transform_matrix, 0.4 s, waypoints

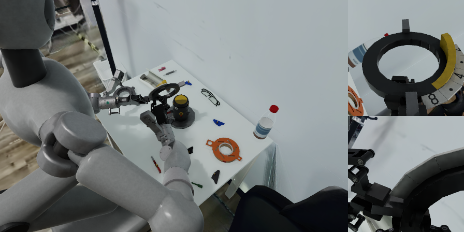R 365 -19 196, 38 90 21, 70 -43 56, 21. L 329 5 199, 71 -67 20, -44 -21 87, 12. Camera 21 -565 878, 39 49 -78, 78 -63 0
right matrix: -0.598 0.704 0.384 0.365 0.069 -0.432 0.899 -0.019 0.799 0.564 0.210 0.196; gripper: 0.021
left matrix: 0.546 -0.441 0.712 0.329 0.710 -0.209 -0.673 0.005 0.445 0.873 0.199 0.199; gripper: 0.012

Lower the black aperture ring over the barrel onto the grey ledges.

right matrix: -0.600 0.702 0.384 0.367 0.066 -0.435 0.898 -0.019 0.797 0.564 0.215 0.199; gripper: 0.036
left matrix: 0.545 -0.442 0.712 0.329 0.710 -0.209 -0.673 0.005 0.446 0.872 0.200 0.200; gripper: 0.000
